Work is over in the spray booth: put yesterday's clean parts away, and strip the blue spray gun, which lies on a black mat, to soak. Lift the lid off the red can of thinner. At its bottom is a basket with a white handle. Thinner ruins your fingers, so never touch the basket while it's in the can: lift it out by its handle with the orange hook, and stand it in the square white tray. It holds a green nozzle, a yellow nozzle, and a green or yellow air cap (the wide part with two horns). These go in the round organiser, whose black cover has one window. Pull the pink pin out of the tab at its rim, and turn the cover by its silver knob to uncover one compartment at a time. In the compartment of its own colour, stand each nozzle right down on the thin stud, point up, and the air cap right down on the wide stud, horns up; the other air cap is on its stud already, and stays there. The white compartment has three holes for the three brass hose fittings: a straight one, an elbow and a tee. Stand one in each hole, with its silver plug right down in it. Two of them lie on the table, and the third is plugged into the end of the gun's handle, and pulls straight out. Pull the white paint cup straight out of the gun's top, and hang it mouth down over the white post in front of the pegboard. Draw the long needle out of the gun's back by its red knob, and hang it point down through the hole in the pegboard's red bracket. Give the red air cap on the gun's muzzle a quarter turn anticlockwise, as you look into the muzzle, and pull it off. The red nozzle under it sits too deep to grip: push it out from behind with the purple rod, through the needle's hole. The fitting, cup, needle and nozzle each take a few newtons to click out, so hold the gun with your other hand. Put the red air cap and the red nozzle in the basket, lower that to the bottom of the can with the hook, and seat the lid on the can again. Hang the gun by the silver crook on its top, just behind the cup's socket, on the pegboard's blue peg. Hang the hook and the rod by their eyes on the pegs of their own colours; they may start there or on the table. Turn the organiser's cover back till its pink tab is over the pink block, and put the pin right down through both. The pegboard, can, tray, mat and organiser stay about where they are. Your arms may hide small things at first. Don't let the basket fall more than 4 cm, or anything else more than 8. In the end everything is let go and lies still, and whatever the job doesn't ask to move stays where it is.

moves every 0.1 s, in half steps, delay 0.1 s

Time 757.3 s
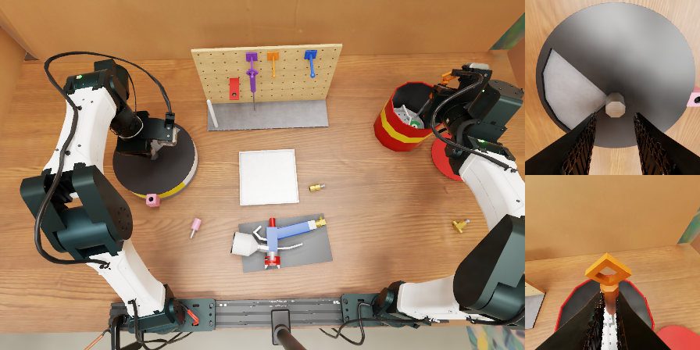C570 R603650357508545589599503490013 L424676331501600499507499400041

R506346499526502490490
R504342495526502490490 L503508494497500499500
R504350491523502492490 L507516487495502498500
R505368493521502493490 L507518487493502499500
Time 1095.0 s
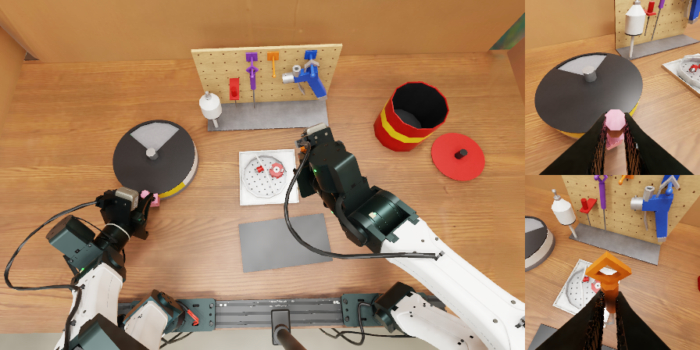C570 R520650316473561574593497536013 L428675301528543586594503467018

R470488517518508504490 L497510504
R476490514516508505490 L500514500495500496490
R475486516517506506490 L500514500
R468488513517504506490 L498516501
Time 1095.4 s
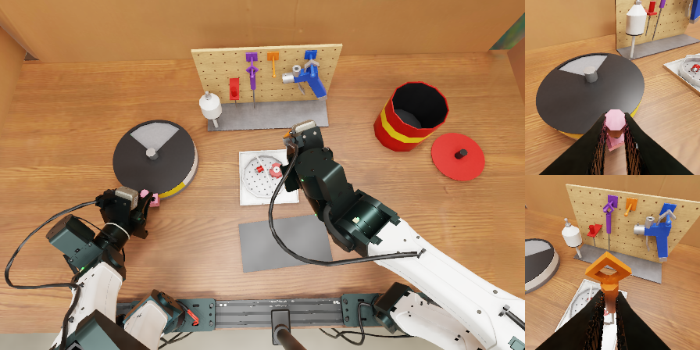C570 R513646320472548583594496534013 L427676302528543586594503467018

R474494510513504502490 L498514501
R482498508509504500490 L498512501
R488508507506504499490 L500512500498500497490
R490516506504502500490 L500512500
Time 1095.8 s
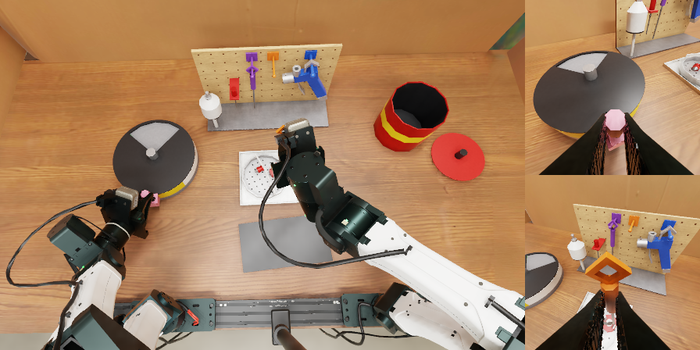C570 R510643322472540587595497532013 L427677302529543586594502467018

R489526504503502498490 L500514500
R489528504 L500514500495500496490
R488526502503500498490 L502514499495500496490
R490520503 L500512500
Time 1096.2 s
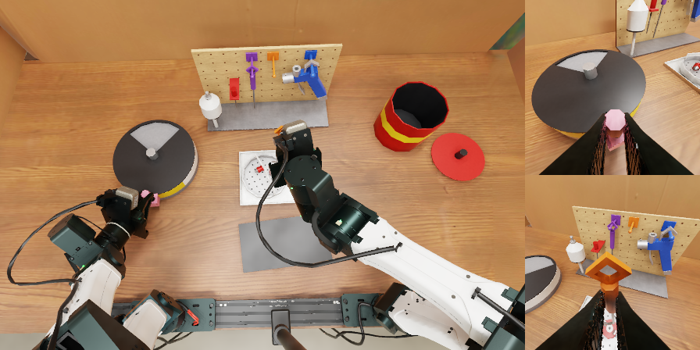C570 R509645323473536589595497531013 L427678302529543585594502467018

R491518500 L500510500
R493512499 L500510500
R493508499 L500508500
R493506499 L500508500
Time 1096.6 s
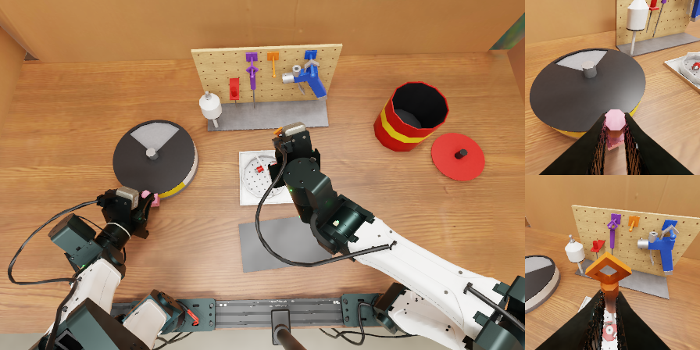C570 R508647323473535589595496531013 L427679302529544585594501467018

R493506499 L500506500
R495506498
R496502500
hold
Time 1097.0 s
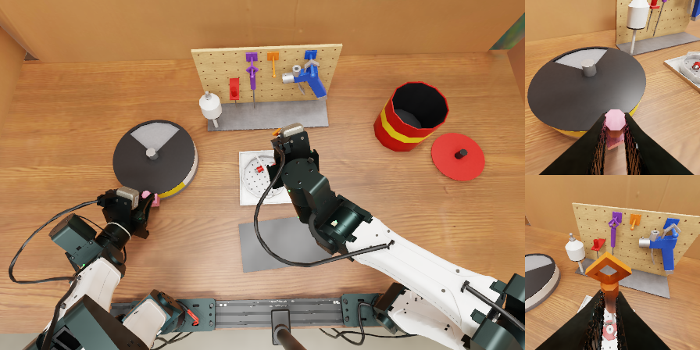C570 R508648323473536589595496531013 L427679302530544585594500467018

hold
hold
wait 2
R500508500 L499506498499500498490
R498518501 L499512498496500497490
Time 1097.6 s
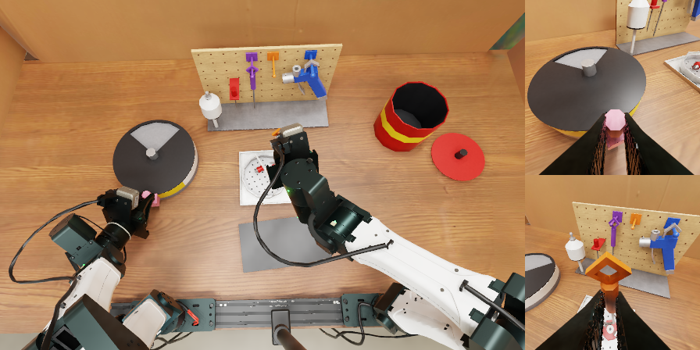C570 R508648323473536589595496531013 L427679302530544585594500467018

R501528497 L499514498
R503532496 L500510500498500497490
R503526496 L500510500
R502522499 L502510499498500497490
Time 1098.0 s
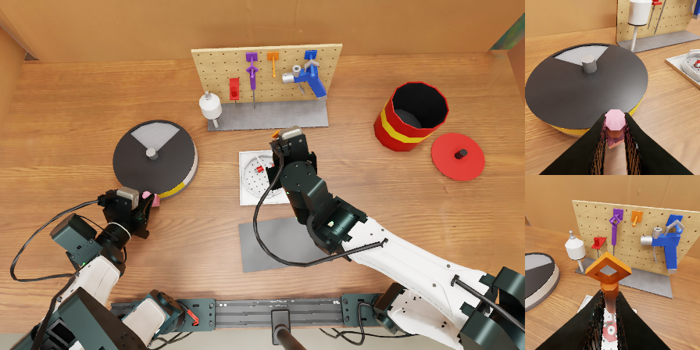C570 R507650323472535589595496531013 L426681302530545584594499467018

R503524498 L502508499
R503528496 L502508499498500497490
R503524496496500497490 L502508499
R503518498 L502504499
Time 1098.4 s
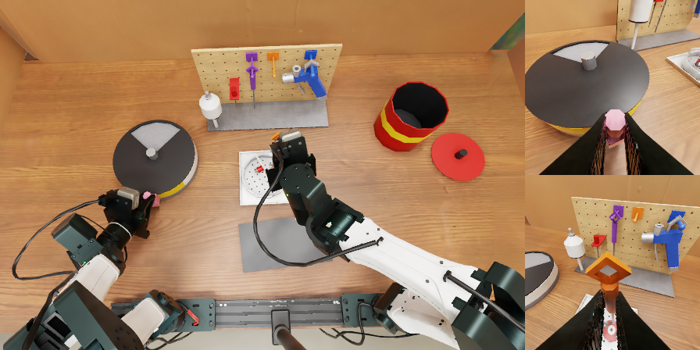C570 R507653323472535589595496531013 L426682302530545584594497467018

R503512498 L503502498
R503510498 L503502498
R503510498 L503502498
R503510498 L503502498
R503508498 L501502497
R502506499 L502502499
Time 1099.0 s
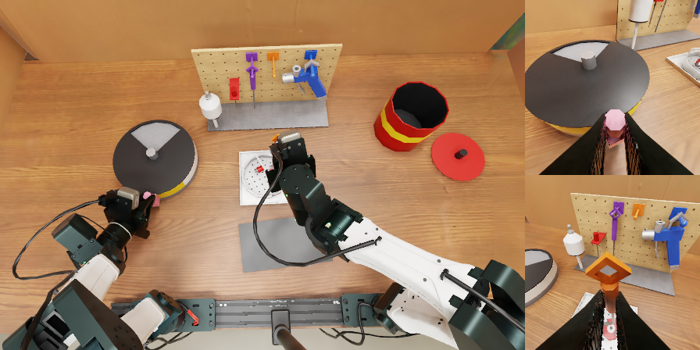C570 R507654323473536589595495531013 L426683302530545584594497467018

R502504499
L502502499
L503502498
L502502499
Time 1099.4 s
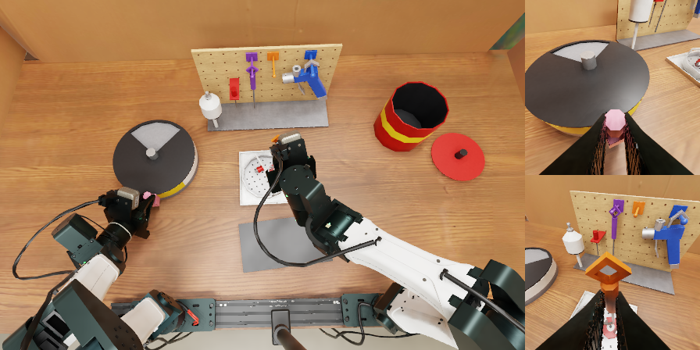C570 R507655323473536589595495531013 L426683302530545584594497467018

L502502499
L502502499
L501502497499500498516
L501502497499500498516
L502502499499500498513
hold
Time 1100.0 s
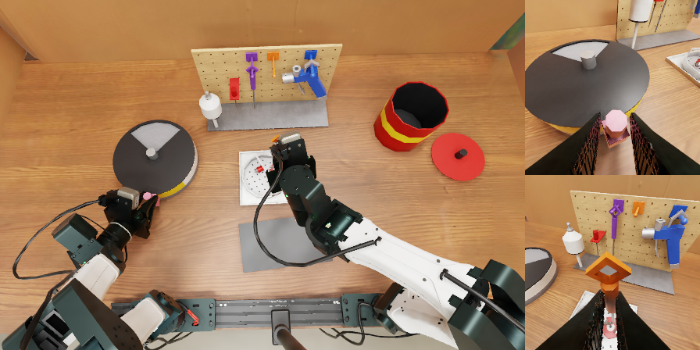C570 R507655323473536589595495531013 L426683302531545584594497467032

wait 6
L499490503502500503500
L495478507506500506500
R501500502 L488470491506500506500
R504500503 L480464472504500507500
L478462480509500511500
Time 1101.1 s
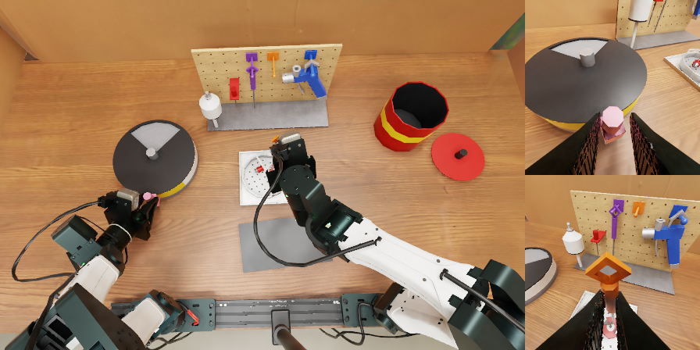C570 R507655323473536589595495531013 L427683300531547583595492469032

R494500497498494501490 L474454490515504519500
R488502495497492502490 L476456486512506518500
R485502494497490502490 L475456484512506516500
R485500494497490504490 L475456491513508520500
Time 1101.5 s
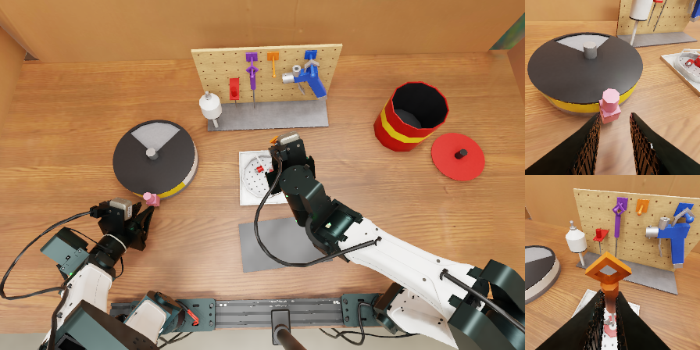C570 R506655322470537588594496534013 L425681294530548582595490471032

R484498495497490504490 L478462494515508519500
R485498494497490504490 L483470494512506516500
R485498494497490504490 L485474494511506515500
R486498496497492504490 L484476495510504513500
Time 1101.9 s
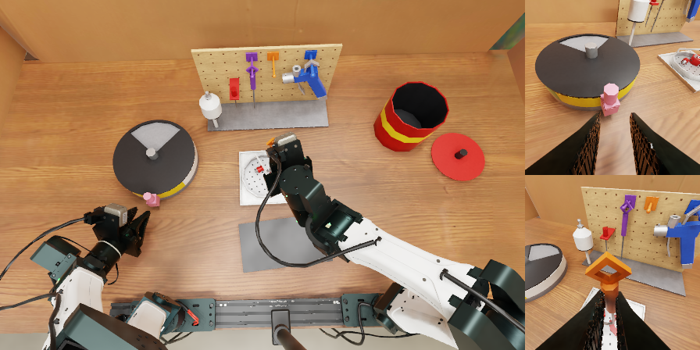C570 R504656321465538586592498538013 L424679291531547582595490470032

R486498496497492504490 L483476494509504511500
R489498497497492504490 L484478495509504511500
R492496498 L483478503510504513500
R496496500 L485480506509504511500
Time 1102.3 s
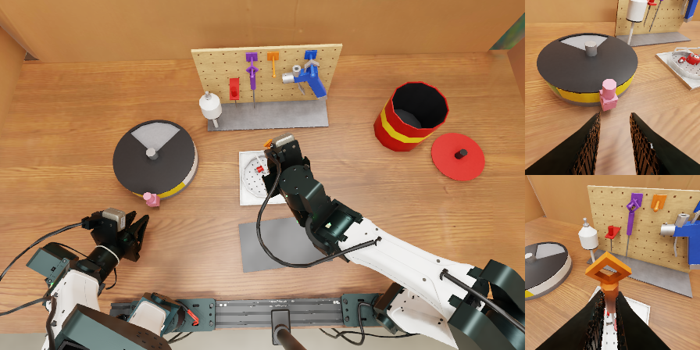C570 R503656320462539584591499542013 L424679289531547583595491470032

R499496503 L488482507508504509500
R499494503 L486482508505504509500
R502494503 L486482508505502509500
R501494502 L490486506504502507500
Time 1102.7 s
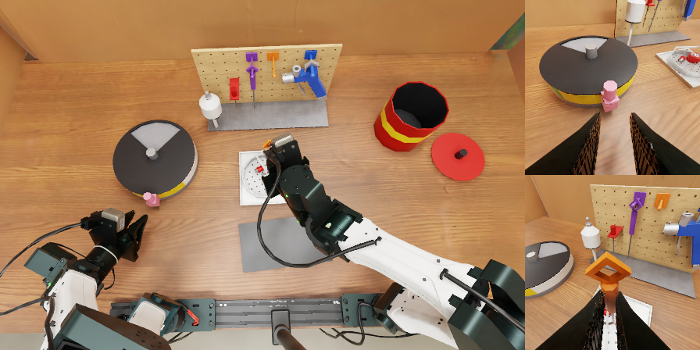C570 R502656320461539583590500543013 L423677289531547583595494468032

R499494503 L495494503
R499494503 L497494502
R499494503
R499494503
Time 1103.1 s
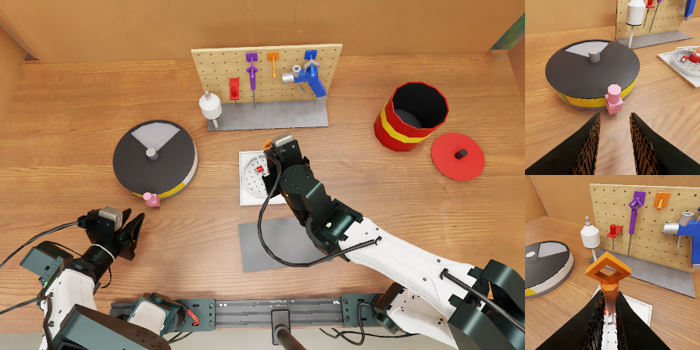C570 R502657320461540583590500543013 L422676290531546583594496467032

R498494501
R498494501
R498494501
R493474504505500504490
R487454505508500507490
R489442504508500507490
R490434503508500507490
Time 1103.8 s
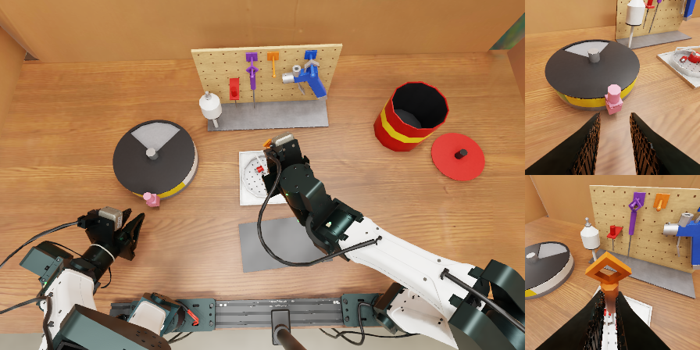C570 R502656321461539583590500543013 L422676290531546583594496467032

R494432501508500507490
R497430502508500507490
R497424499506500506490
R497410499508500507490
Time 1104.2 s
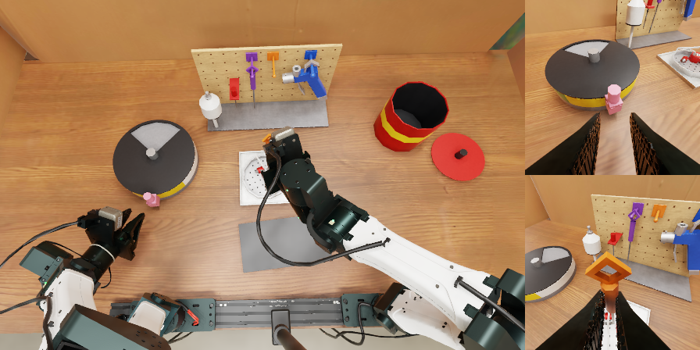C570 R502651320461540583590500543013 L422676290531546583594496467032

R496410500508500507490
R497414502508500507490
R495426503509500509490
R493434504510500510490
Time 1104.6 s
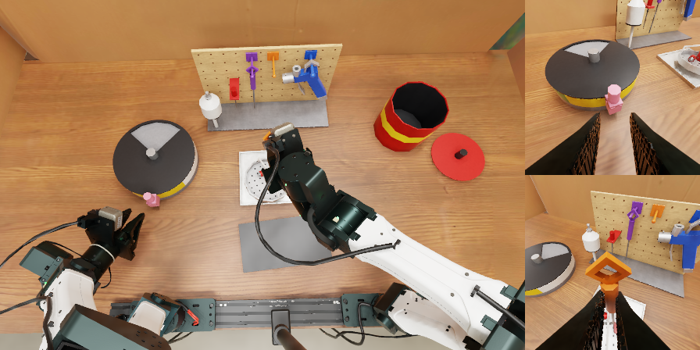C570 R503648320463545581590498543013 L422676290531546583594496467032

R493438504513500511490
R493440504513500511490
R493440504513500511490
R493444504511500512490
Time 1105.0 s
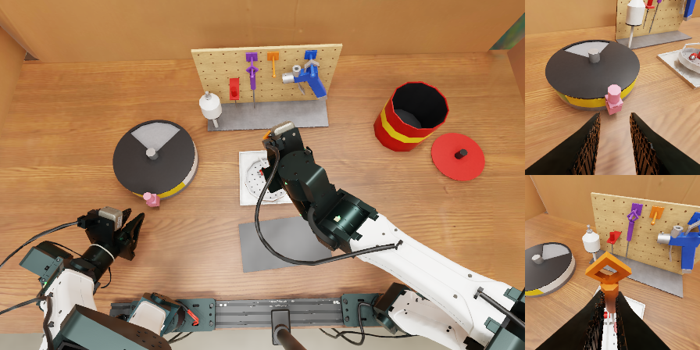C570 R503646320462545581590498543013 L422676290531546583594496467032

R495462503508500507490
R498482501
hold
hold
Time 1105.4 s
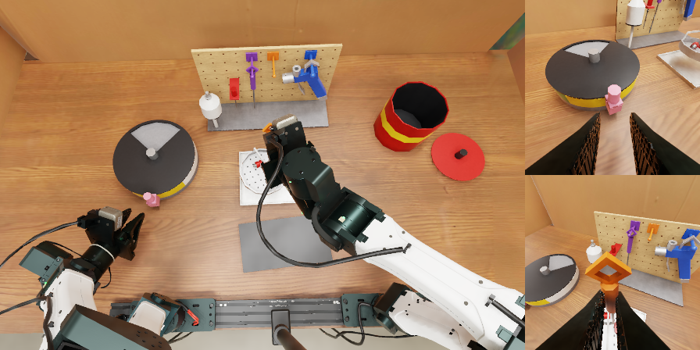C570 R502639320461539583590501543013 L422676290531546583594496467032

hold
hold
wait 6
R505520497498502497490
R510534494494502494490
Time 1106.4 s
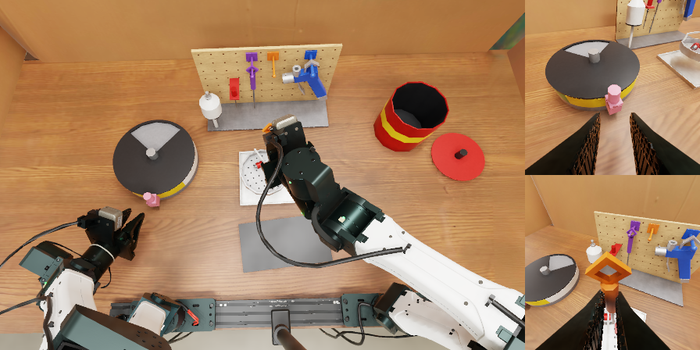C570 R502639320461539583590500543013 L422676290531546583594496467032

R520532495494504494490
R532528496494504494490
R550520495494508494490
R565514493494510494490
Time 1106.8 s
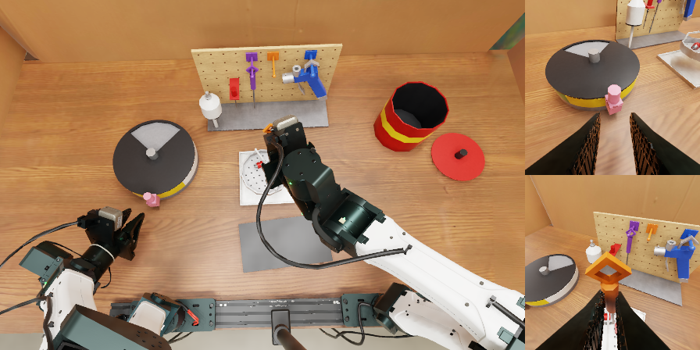C570 R503639320461539584591500542013 L422676290531546583594496467032

R581506498495512496490
R591504499494514497490
R568512499493510495490
R566496504496508497490
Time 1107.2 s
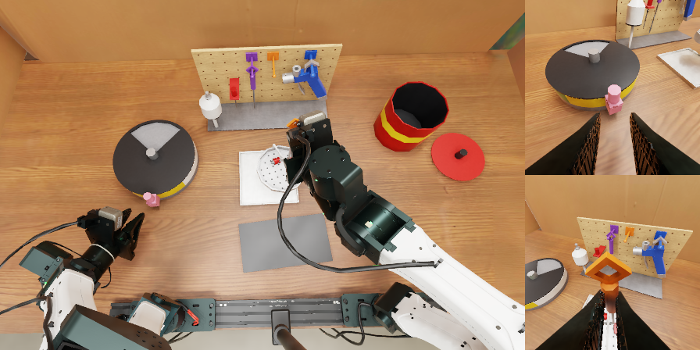C570 R515634320468538587594500534013 L422676290531546583594496467032

R573482512497508499490
R585476517497510499490
R580470517498508501490
R556472514
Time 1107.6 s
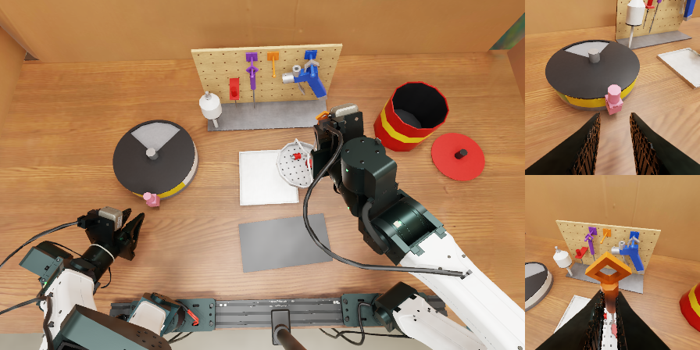C570 R529631322477540589597500526013 L422676290531546583594496467032

R554470515501502502490
R558470518501502502490
R550474516
R549482523497500502490
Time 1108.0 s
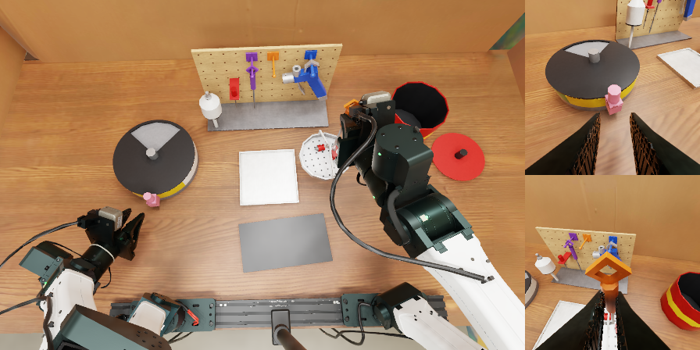C570 R541627326483539590598499519013 L422676290531546583594496467032

R555492529493500499490
R545498527493500499490
R547498531493500499490
R552496531493500499490
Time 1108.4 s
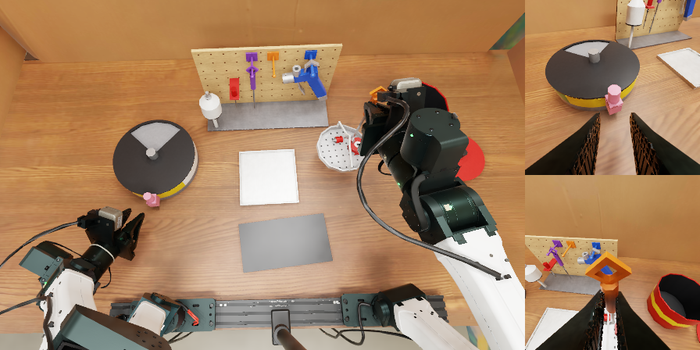C570 R551624329488540591599500513013 L422676290531546583594496467032

R548492528
R548488528497500502490
R554488531495500503490
R549494530
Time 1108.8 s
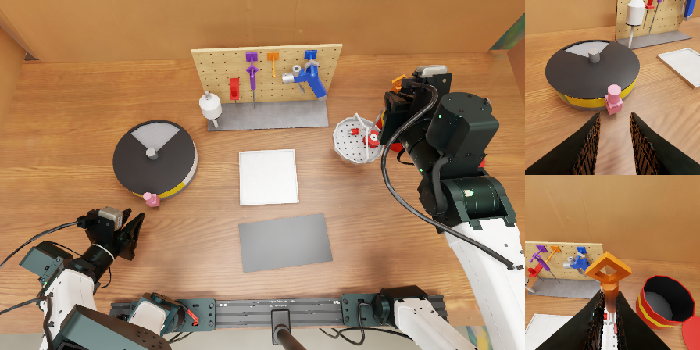C570 R562621333493540591600499508013 L422676290531546583594496467032

R551492533495500503490
R554492534495500503490
R547492531
R551494533497500502490
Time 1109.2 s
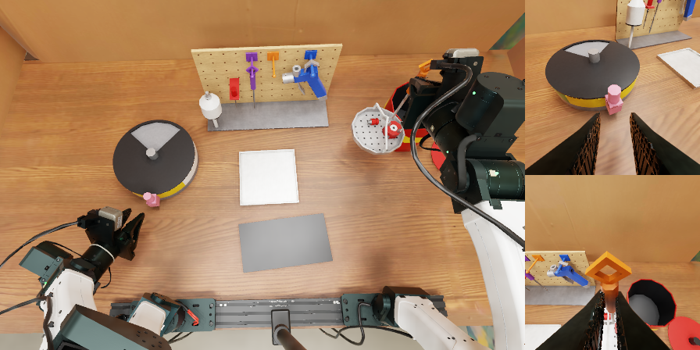C570 R572618338498541591600500503013 L422676290531546583594496467032

R555492538497500502490
R551496533
R553496537495500503490
R556494539495500503490
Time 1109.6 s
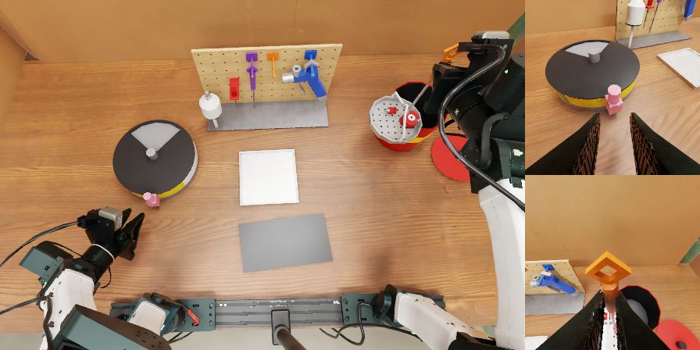C570 R582615343502540591600499498013 L422676290531546583594496467032

R551494538496500505490
R552498540496500505490
R557498544496500505490
R547502538
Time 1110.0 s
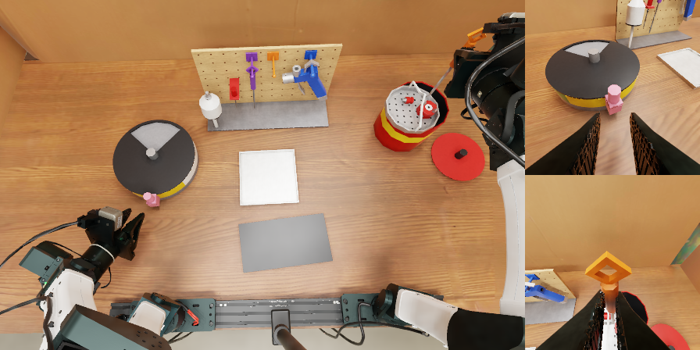C570 R592611349506541591600499494013 L422676290531546583594496467032

R546510536497500504490
R545512539497500504490
R541532537494500506490
R532548528492498507490
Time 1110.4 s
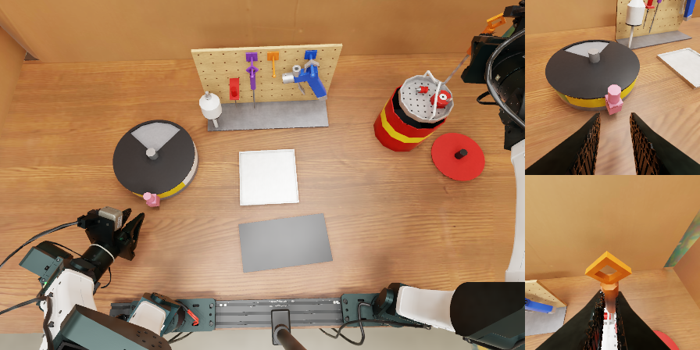C570 R600611354509541591600499490013 L422676290531546583594496467032

R520556519492496507490
R512546514494496506490
R506538503496494505490
R502534495497494504490
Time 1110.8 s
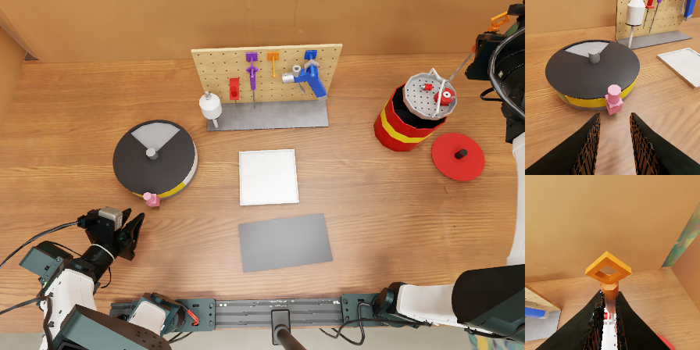C570 R603612357510540591599499489013 L422676290531546583594496467032

R502542495496494505490
R501546493494494506490
R497522495497494504490
R494502494501494502490
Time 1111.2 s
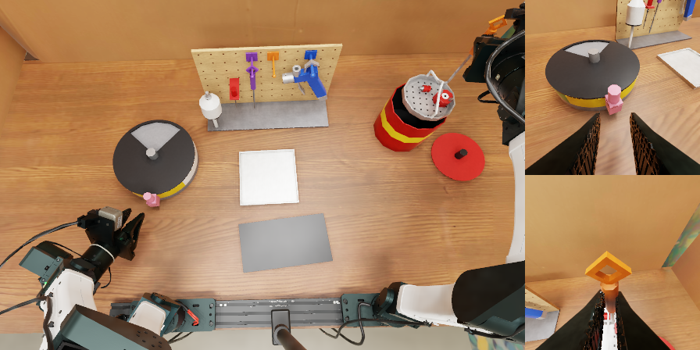C570 R604615357510540591599499489013 L422676290531546583594496467032

R494502494501494502490
R494502494501494502490
R494502494500494504490
R494502494500494504490
R494502494500494504490
R497502495
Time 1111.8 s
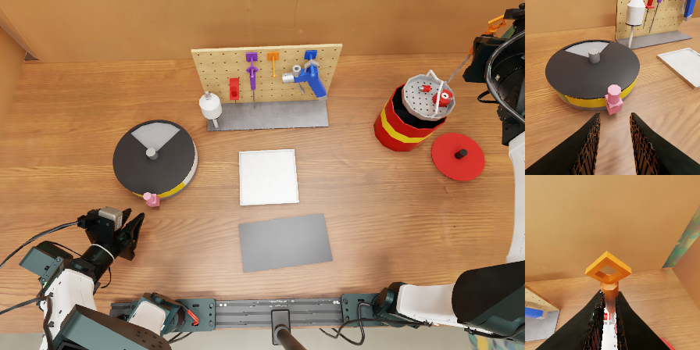C570 R603614357509540591600499490013 L422676290531546583594496467032

R497502495
R500504496
R500506496
R501508497
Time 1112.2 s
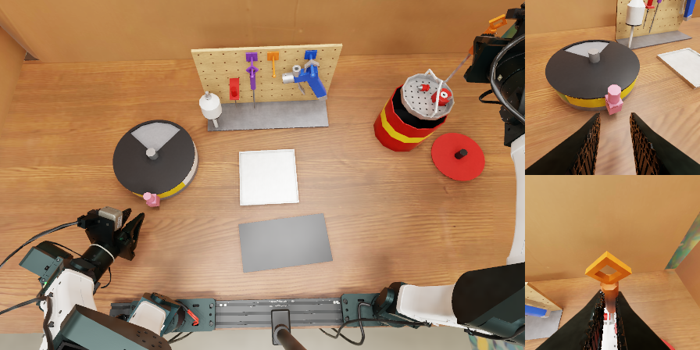C570 R603613357507539592600500492013 L422676290531546583594496467032

R502510499
R500510500
R500510500
R500508500
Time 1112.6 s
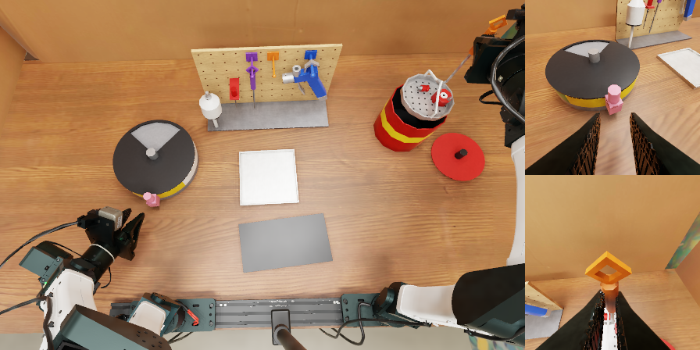C570 R603614356507539592600501492013 L422676290531546583594496467032

hold
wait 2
R499510503
R497516504
R497524504
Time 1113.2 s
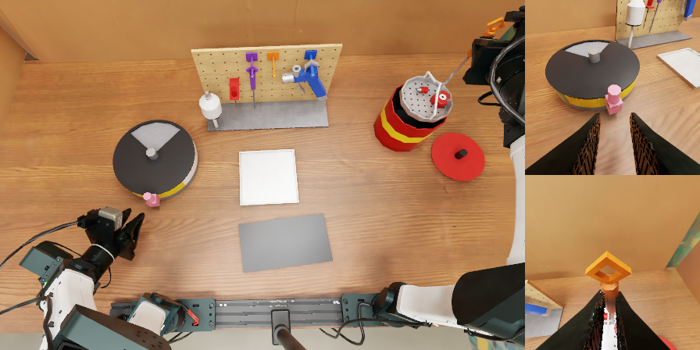C570 R603615356507540591600501492013 L422676290531546583594496467032

R499522503
R501518502
R501514502
R501508502
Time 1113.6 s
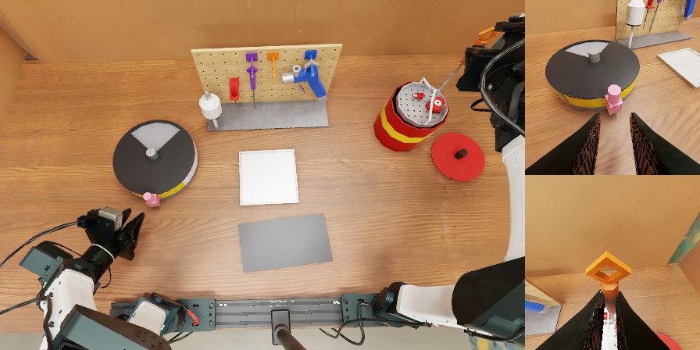C570 R603621356506541591600501492013 L422676290531546583594496467032

R501506502
R500506500
R500506500
hold
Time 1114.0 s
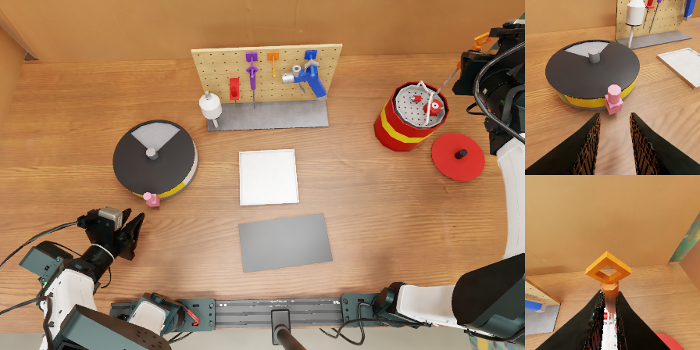C570 R603624356506541591600501492013 L422676290531546583594496467032

R500494500
R501488502
R501488502
R501488502
R501488502
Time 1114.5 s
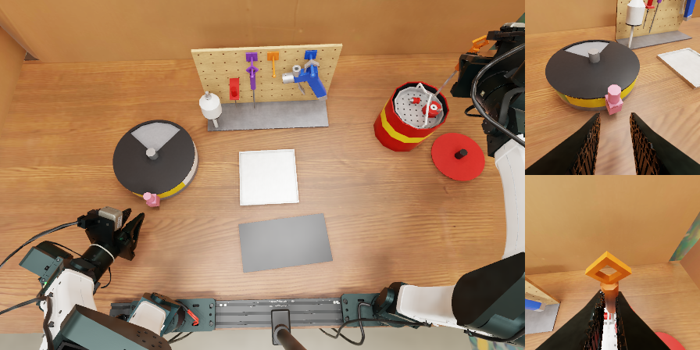C570 R603625356506541591600501492013 L422676290531546583594496467032

R500490500
R500494500
hold
hold
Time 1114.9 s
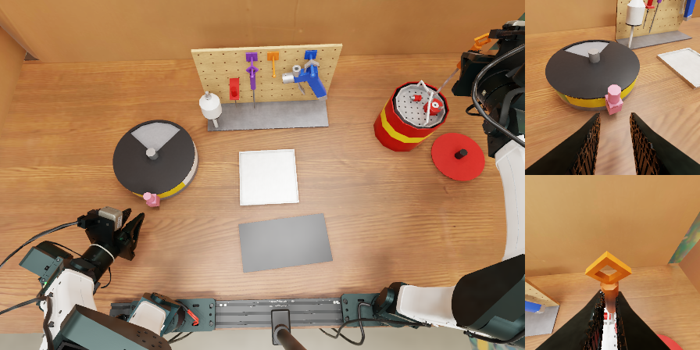C570 R603624356507540591600501492013 L422676290531546583594496467032

hold
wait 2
R500530504498498501490
R502560508494498501490
R502574508490500503490
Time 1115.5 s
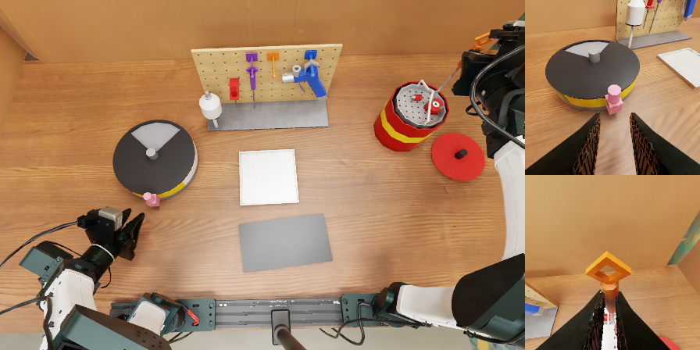C570 R603624357507539592600501492013 L422676290531546583594496467032

R502584508490500503490
R502588508492500502490
R501602506490498503490
R501610506489498504490
